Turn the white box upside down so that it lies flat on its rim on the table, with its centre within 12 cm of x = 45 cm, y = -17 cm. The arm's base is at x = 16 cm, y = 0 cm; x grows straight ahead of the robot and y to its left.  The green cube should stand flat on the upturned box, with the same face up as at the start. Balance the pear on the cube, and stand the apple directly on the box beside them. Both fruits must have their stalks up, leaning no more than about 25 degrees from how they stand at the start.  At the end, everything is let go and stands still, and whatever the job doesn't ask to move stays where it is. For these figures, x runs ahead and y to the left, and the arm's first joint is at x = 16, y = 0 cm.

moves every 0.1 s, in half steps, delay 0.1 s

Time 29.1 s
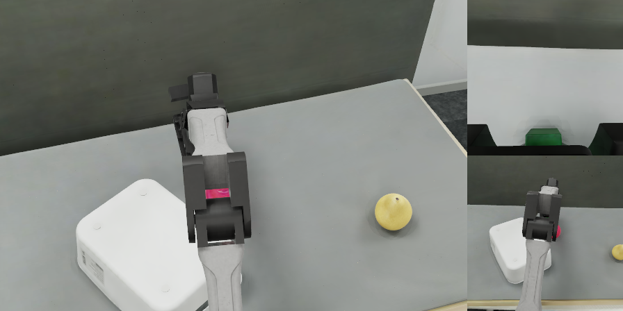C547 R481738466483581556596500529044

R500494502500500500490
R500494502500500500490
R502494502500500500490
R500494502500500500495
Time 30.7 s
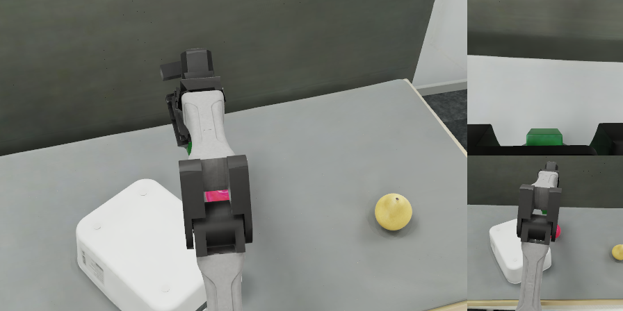C547 R478715458481579558595500531036

R469406341502488500500
R478432335500488500500
R483444332500488500500
R491458332502488500500
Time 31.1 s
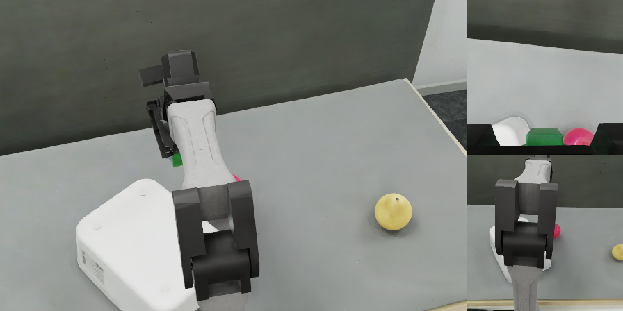C547 R473701435477579557593499537036

R494468330504488501500
R499486334502488500500
R502500340502488500500
R505524370500488500500
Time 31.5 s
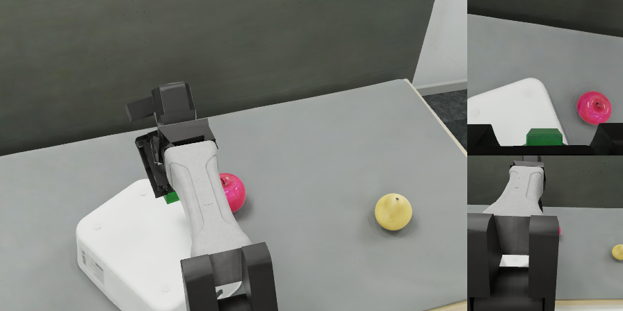C547 R472696409474578556590499543036

R506544393498490500500
R505556433496494499500
R501558461496496499500
R497542487500496500500
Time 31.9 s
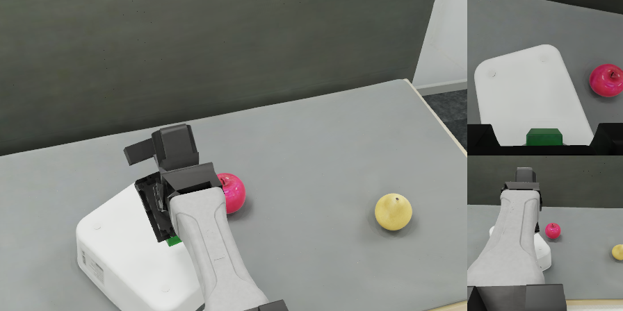C547 R473702394472580553589500547036

R494526501504498501500
R492512508507498504500
R492508508509498504500
R495510505508498502500
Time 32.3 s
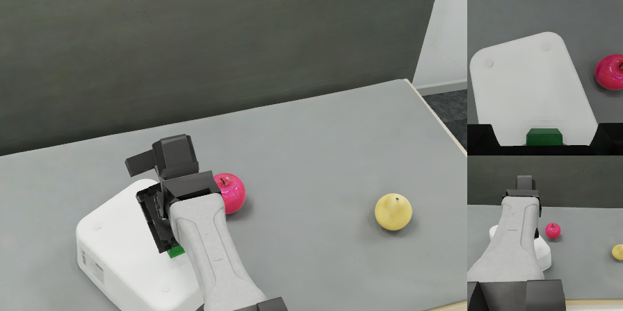C547 R473707392473583549588501547036

R495510503506498501500
R495506503506498501500
R495506503506498501500
R495506503506498501500
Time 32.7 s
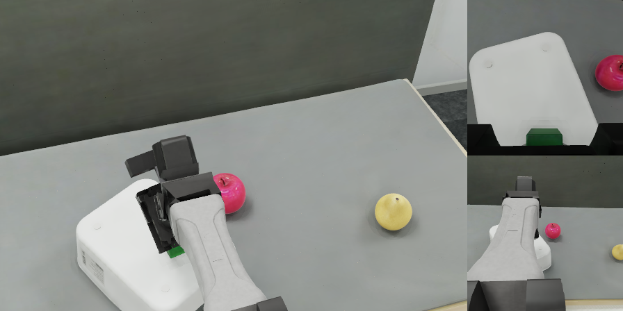C547 R473708392473582550588501547036

R496504501
hold
R500494502
R500492502
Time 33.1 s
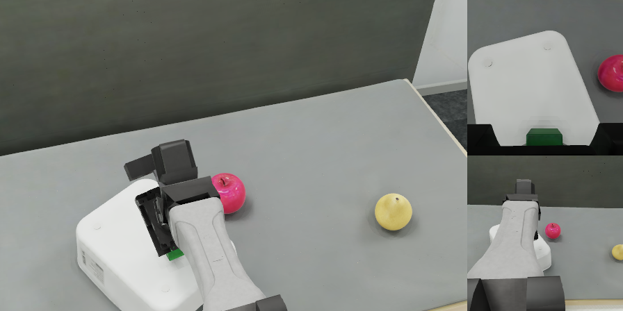C547 R473710392472582550588501548036

R500492500
R500496498
hold
hold
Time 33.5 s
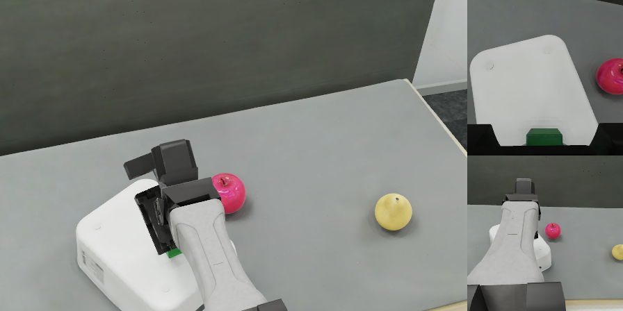C547 R472708392472581552588500548036

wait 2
R500504498
R500508498
R500512498
R500516500
R499512504
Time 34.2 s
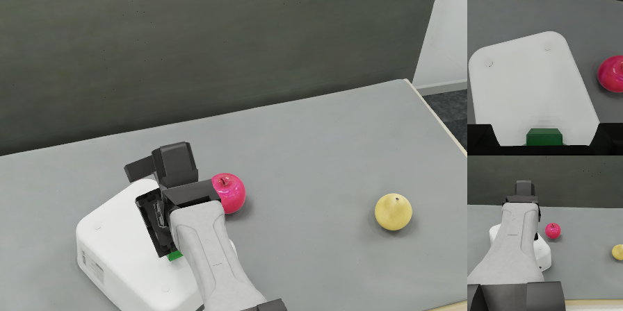C547 R473710391472582551588500548036

R499508506
R498502508
R499500506
R499498506503500503523
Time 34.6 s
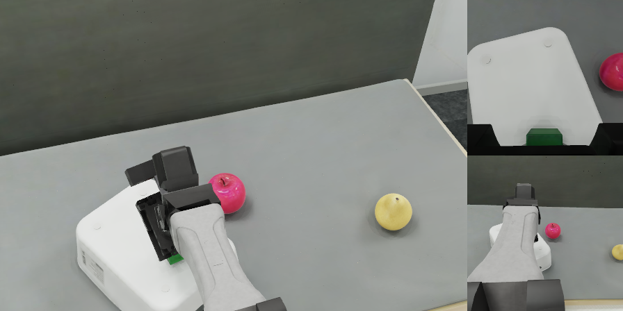C547 R473712391472582550588500548036

R499498504504500501523
R499498504502500500517
hold
hold
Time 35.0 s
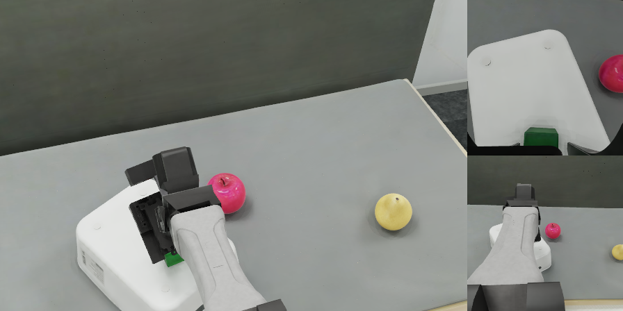C547 R473712392472581552588500548059

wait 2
R499486504502500500500
R501470504505500503500
R502440500509500504500
R505412497513500505500
R504390491508494500500
R504392481499490494500
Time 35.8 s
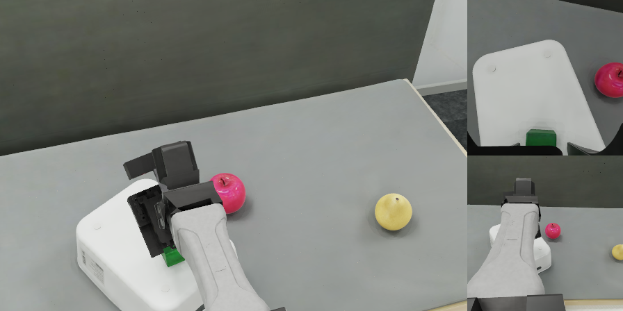C547 R472707393471579554588499548058

R494386472488472483500
R488384462480458473500
R471396454478436462500
R468414443478422454500
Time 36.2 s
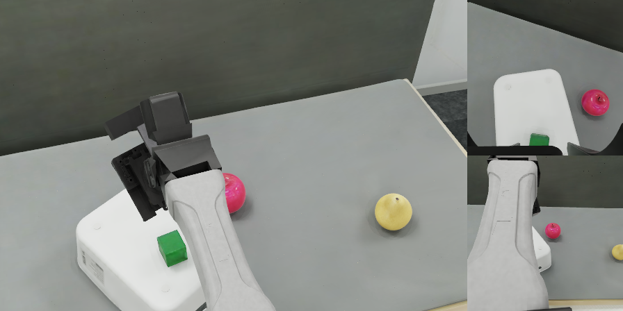C547 R469680395467575557580491559058

R466456433483412451500
R468486433489408450500
R467514437495406452500
R461520448504406454500
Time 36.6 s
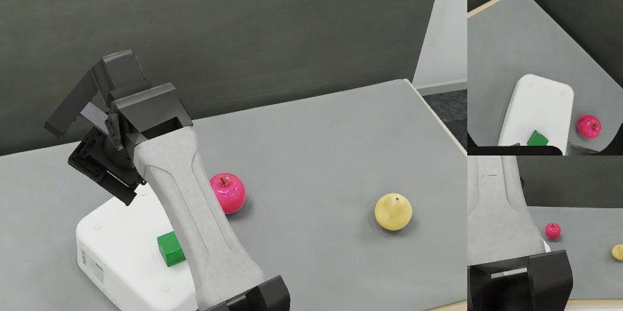C547 R460668390461581543545477586058

R454528461509406459500
R447536470511406461500
R447572480503412462500
R443610487493420457500
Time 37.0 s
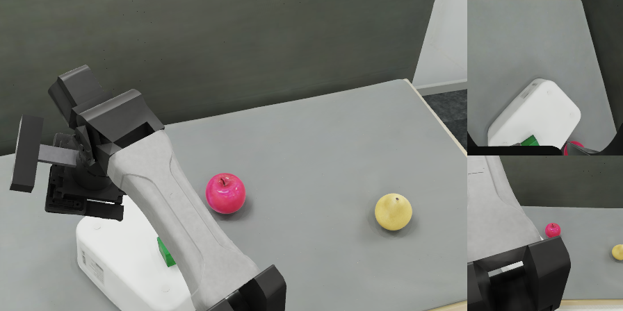C547 R451670384457585530495465594058

R445656491483428457500
R441676497480434461500
R451686491479440465500
R456686486480442471500
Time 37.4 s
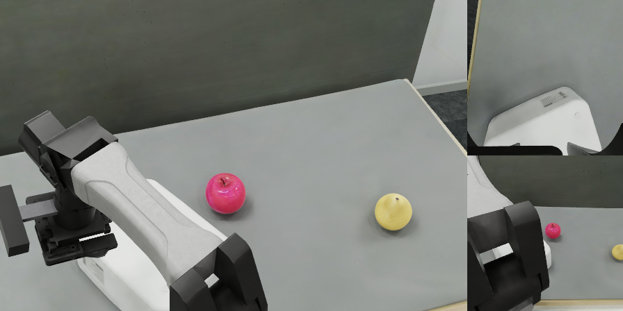C547 R444693381471596507455481587058

R469670485485450478500
R478656487487458485500
R488624499494470492500
R491600510497480497500
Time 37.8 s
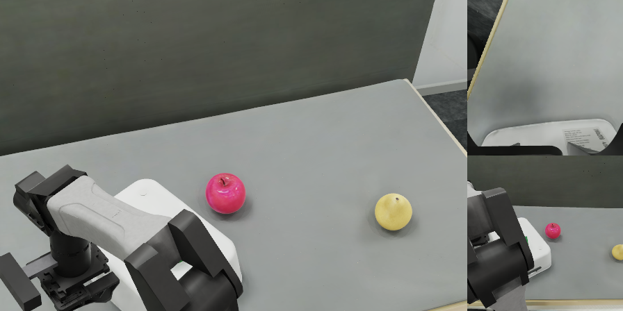C547 R442720376487599490434499575058

R492570517500488502500
R494552517501494504500
R498534516
R506522518
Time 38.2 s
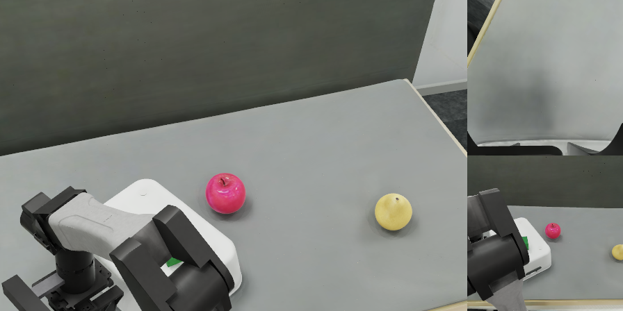C547 R441730377487599489428499570058

R514516522
R520516521
R522516519495500495500
R522516519495500495500
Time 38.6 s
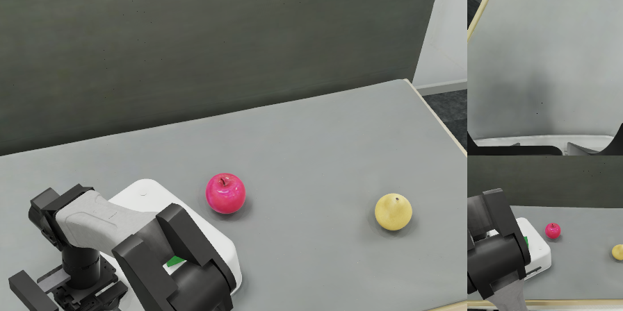C547 R442731380485598490428496570058

R525516518495500495500
R526512520495500495500
R525512518495500495500
R526512520497500495500
